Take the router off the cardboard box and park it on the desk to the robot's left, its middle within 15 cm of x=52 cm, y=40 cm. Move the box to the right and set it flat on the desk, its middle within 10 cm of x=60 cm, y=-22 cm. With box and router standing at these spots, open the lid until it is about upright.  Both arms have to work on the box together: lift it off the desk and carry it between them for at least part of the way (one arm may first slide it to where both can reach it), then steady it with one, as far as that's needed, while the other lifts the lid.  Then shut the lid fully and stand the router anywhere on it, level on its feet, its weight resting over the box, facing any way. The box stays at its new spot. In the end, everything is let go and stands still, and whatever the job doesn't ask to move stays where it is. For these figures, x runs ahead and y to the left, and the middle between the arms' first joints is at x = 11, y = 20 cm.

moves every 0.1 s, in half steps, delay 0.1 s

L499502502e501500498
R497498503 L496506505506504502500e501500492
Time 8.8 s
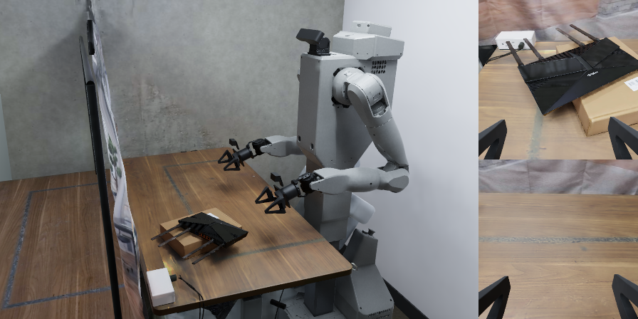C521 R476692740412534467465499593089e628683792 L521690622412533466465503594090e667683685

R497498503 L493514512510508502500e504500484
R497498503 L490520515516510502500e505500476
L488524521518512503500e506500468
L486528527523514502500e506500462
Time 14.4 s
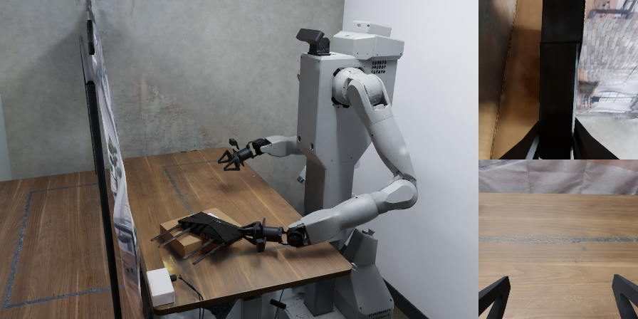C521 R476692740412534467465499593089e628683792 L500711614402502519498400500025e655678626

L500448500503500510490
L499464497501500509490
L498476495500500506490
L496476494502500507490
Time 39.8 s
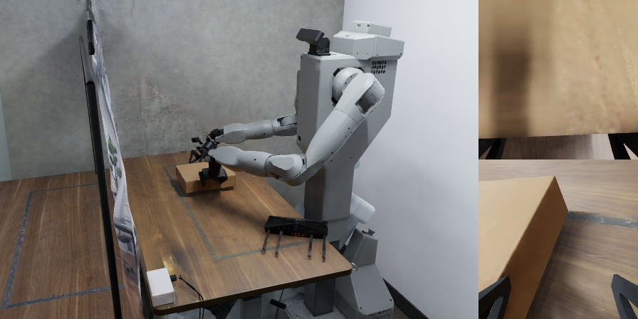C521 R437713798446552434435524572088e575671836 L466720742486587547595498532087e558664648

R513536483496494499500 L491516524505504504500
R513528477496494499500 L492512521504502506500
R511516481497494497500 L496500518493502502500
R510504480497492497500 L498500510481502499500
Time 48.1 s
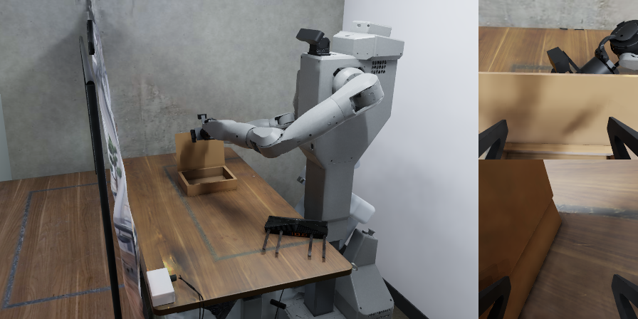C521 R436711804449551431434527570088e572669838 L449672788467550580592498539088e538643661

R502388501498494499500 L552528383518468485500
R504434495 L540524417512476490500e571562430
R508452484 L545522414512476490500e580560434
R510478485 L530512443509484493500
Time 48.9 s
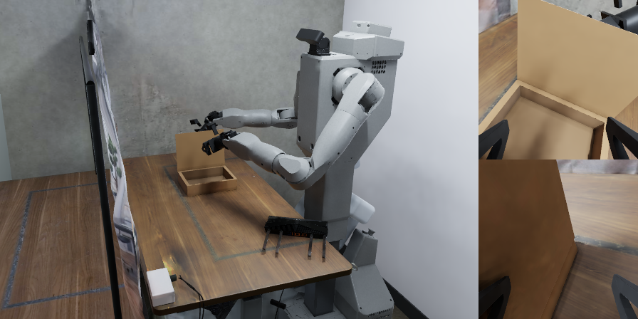C521 R436685800450551430431526568088e573664844 L463674756446540574573478565084e564664636

R519500460 L528520448509484493500
R528508436508496501500 L548504445517484494500
R521510455e514500503 L531512452510484495500
R528512436506496502500e516502502 L549516437515480493500
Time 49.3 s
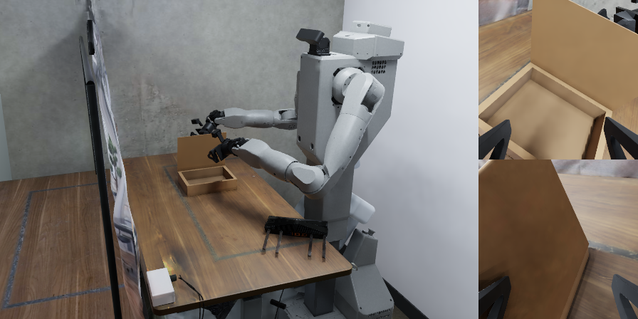C521 R439684791450554432430522568088e574665843 L470676745439537570564470571082e577670629

R522512457 L535518451511484493500
R525520445509496504500 L554516446516482491500
R518518462506496502500 L540516455511486493500
R525528443507496503500 L554514446517482494500e594522482
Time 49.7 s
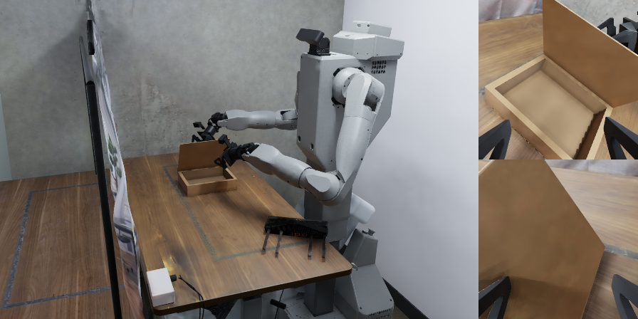C521 R442687783450556434429517569088e576666843 L477679734432534565553462575082e591674624

R522522459504496500500 L541516453513486494500e577518488
R524538447508496501500e507502498 L560520448518482492494e600518484
R515526465506496502500e503498503 L554522458514486492494
R519538456509496504500 L564526454517484494500
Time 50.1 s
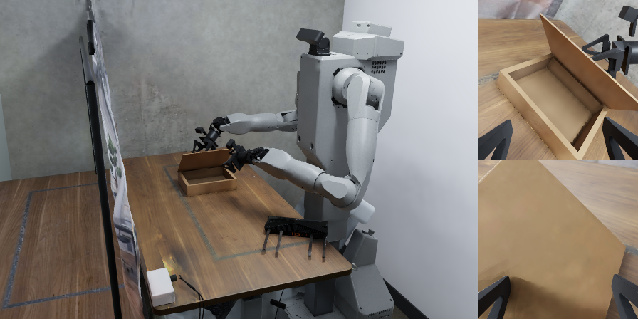C521 R446693775450559436428513568088e577667841 L486680725427530561544452576078e606677621

R516526470506496502500 L547518460515486495500
R517544461509498504500 L560518454517482494500
R514534473 L553520466513488494500
R518550464507496503500e503506493 L566524461517486494500
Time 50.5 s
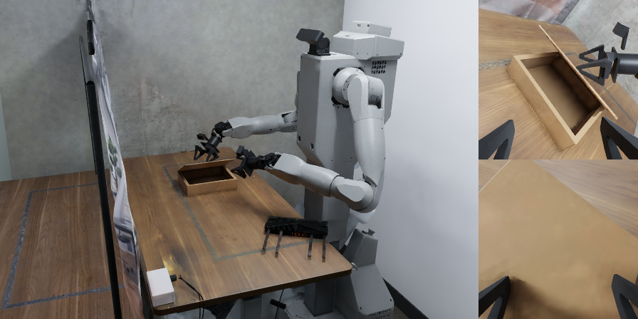C521 R448700770450562440427507568088e578668841 L496682717422526557535443574076e621677617

R512532473e499502497 L555520467515488495500
R508540479506498502500 L567524463517486494500
R504526491 L558520475515490495500
R502538488506498502500 L571520471518488496500
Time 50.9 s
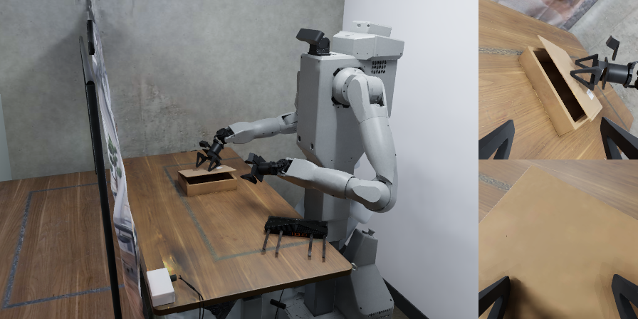C521 R451707765450563441426504567088e579669840 L506686711418523552526435571076e635674614

R505526487 L557518474514490497500
R507530488 L569524468517488496500
R505516493 L561522480517490496500e571482499
R502522494502500501500 L572524478518488496500e581474500
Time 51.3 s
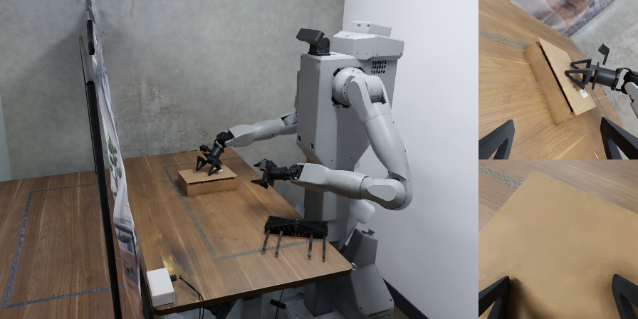C521 R451712764450564442425502566088e578669839 L517689705414519548520427565076e648670611

R502516494 L562524483515490495500
R504488495 L575526481519490494500
R504482495 L560518482516492497500
R506466496 L572522478518490498500
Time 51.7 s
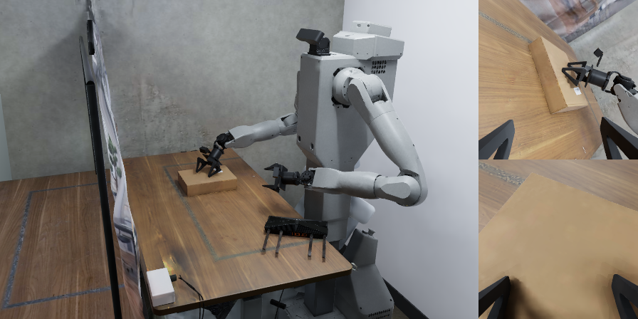C521 R451713764449564443425501566088e578670838 L530692702411514544515419556076e661665610

R505476498 L561522484514492497500
R509458521 L578530480517490494500
R512476519 L561522484514492497500
R519468535497498501500 L576524479518490496500
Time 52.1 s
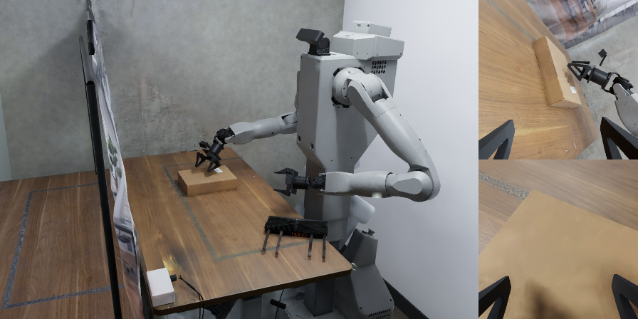C521 R450706766448563443426500567088e579668840 L542695699409510540511413547076e671659609

R517480517 L559520486514492497500
R526486544495496502500 L578528480518488496500e554464503
R523498541 L559522484514492497500
R532498569496498500500 L581528477519488494500
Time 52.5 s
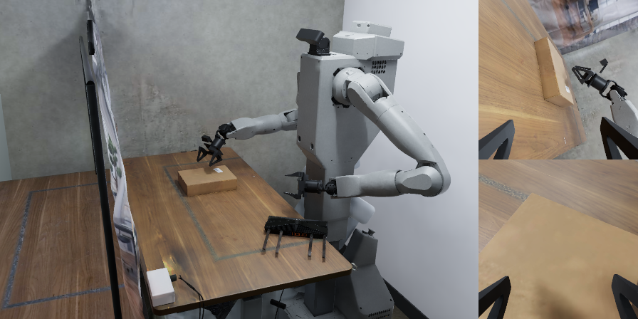C521 R452700772448561440424500566088e583665845 L553697696407506536509408537076e678653608

R525502548 L562522483514490497500
R531498565495496502500 L587532479519488494500
R526504546 L557520485512492496500
R532500574495498502500 L581528479517488496500
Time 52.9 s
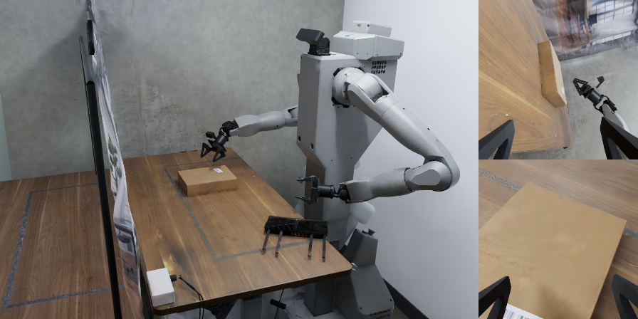C521 R456698784447558437423500564088e590660850 L566701692405503530505403526076e686647608

R538500599495498502500 L603534470525486496500e554458516
R548494618492496505500 L627546462530480494500e561452521
R548506623492498504500 L631560457529474492500e558460528
R552506613491496501500 L620564447526468495500
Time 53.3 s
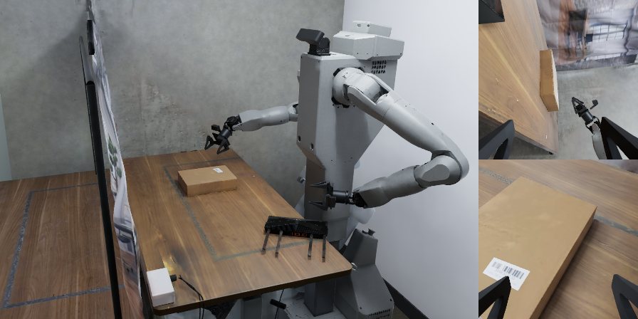C521 R461694804446552434422498563088e598654854 L583706685402499519503401510076e694641611

R546506594494498500500 L591570440515462495500
R536504582495500502500e535508485 L561566435507458498500
R525502552e524522477 L542562434504456501500e535524573
R519506530496500500500 L535562436502458501500e531528582
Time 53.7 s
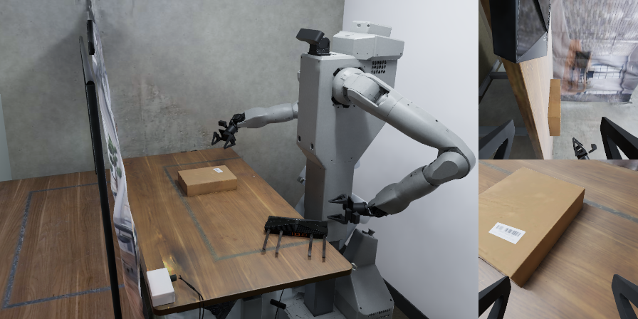C521 R469694822447549431421500561088e605651856 L599718672400499493501400500076e702639620

R509506510 L526550454500468500500
R504502501 L520536469500476500500
Re500518483 L514518490501488498500
Re500518483 L509506499e512500524
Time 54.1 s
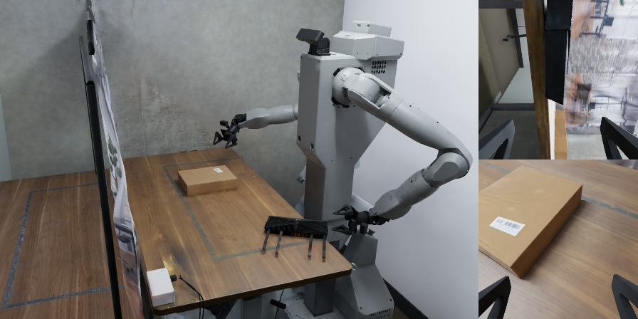C521 R470695825447548430421500561088e607654853 L602727663404499473501400500076e706643631

Le509498516
R503502497
R503502499 L503502503
L503502503
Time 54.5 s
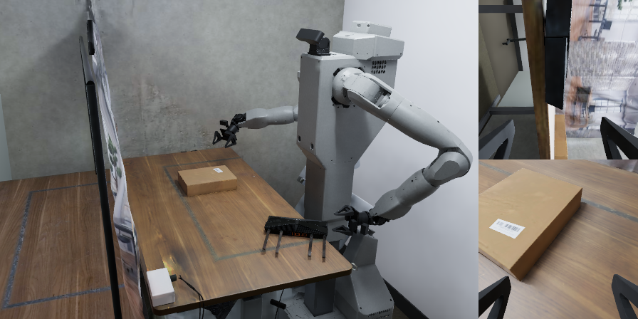C521 R469694825446547430420500561088e607656852 L602727662404498472502400501076e707643634

L503502503
hold
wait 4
L481500493
L462502488501498498500
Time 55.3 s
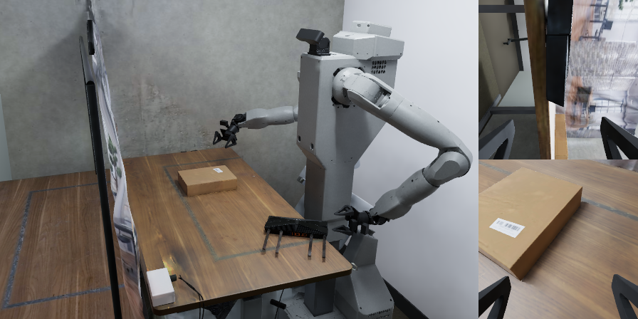C521 R470694825446547430421500561088e607656852 L603727662404499472501400501076e707643634

L439502479501498498500
L422498475501496498500e488526515
L428496475500496500478e492524522
L446494484502496501478
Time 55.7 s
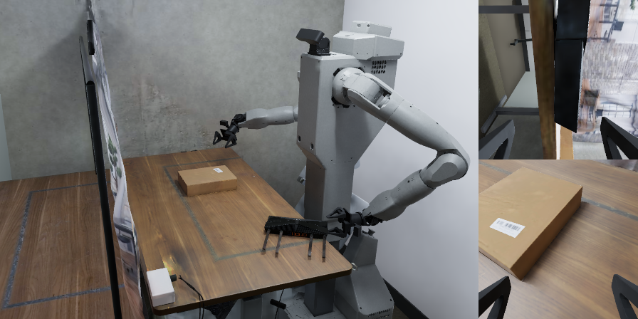C521 R470694825446547430421500561088e607656852 L592729658404502470497400500071e705646634

L476500502503500499460
L488498498500500500460
L495498496499500502460
L496506499501500498477
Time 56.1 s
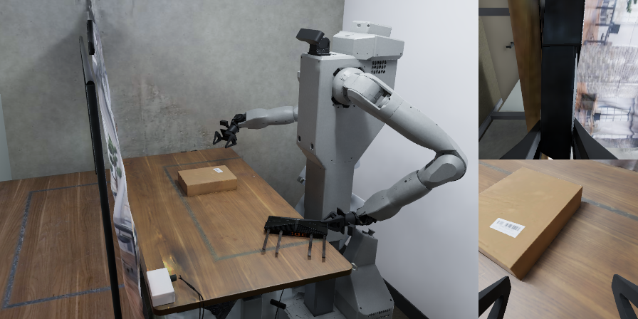C521 R470694825446547430421500561088e607656852 L587727658405501469499400500025e705648636

L497506497501500498476
L497504497501500498476
L497488497499500502490
L496472499
L500452500498500506490e519480507
L502434501496500511490e523474507
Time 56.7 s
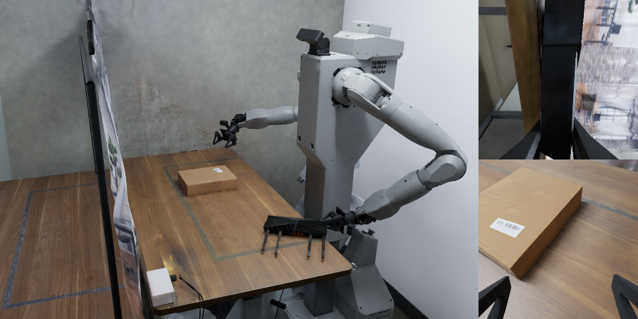C521 R470694825446547430421500561088e607656852 L587726658405502470498400499025e705647636

L507450503496500511490
L503464510498502512490
L496476505496502509490
L496476500495500509490
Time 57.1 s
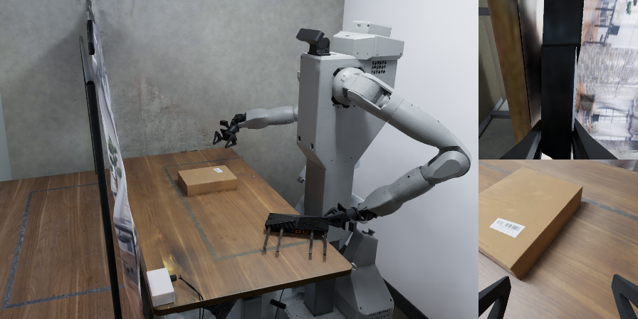C521 R470694825446547430421500561088e607656852 L588722658405503469498400498025e708644636

L496476500495500509490
L496476500496500509490
L497480501497500507490
L500490500
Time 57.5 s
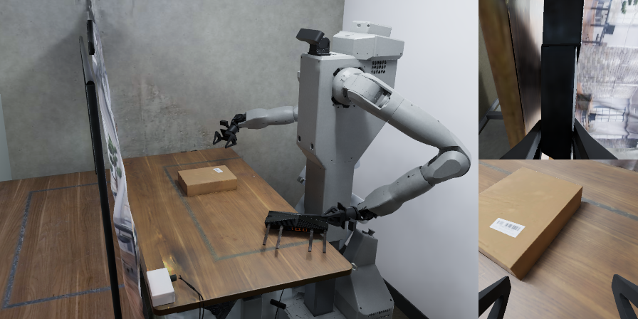C521 R470694825446547430421500561088e607656852 L588720658405500469501400499025e708644636

L499496502
hold
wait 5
L494496504500504500490
L488492510
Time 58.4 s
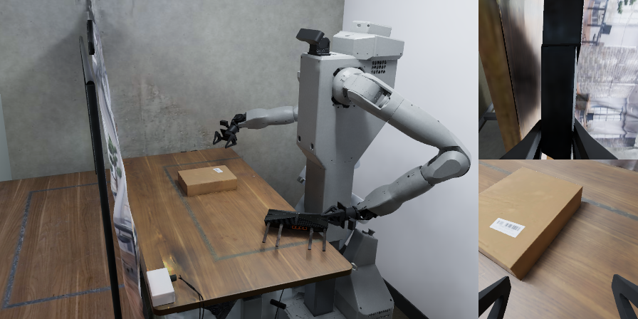C521 R470694825446547430421500561088e607656852 L587719658405498469502400500025e707644636

L471482521500510500490
L456474526500514500490
L435462538499522502490
L424454544499524502490
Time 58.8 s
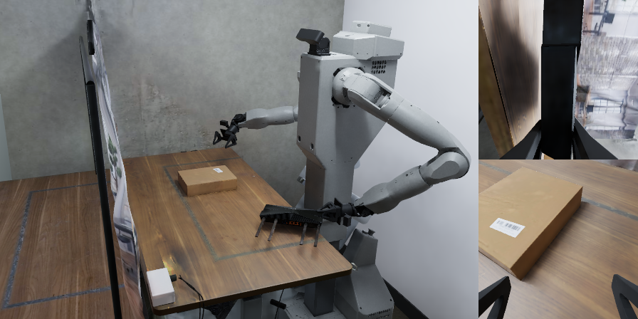C521 R470694825446547430421500561088e607656852 L582716664403500477501400499025e705645633

L408448551499528504490
L397444558499532504490
L391450564499534504490e428544452
L389454563499534504490
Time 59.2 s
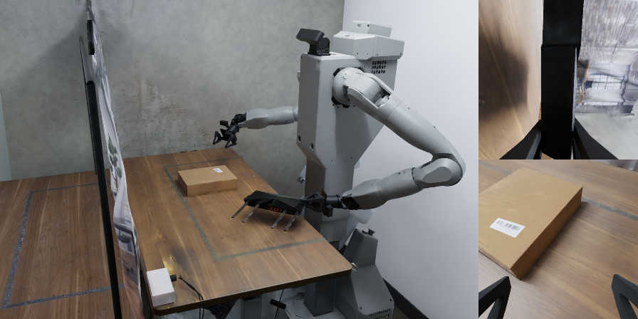C521 R470694825446547430421500561088e607656852 L566708675400500496500400499025e697650626

L424470538499522504490
L423478542499522502490
L444486530499516502490
L431488542502522501490
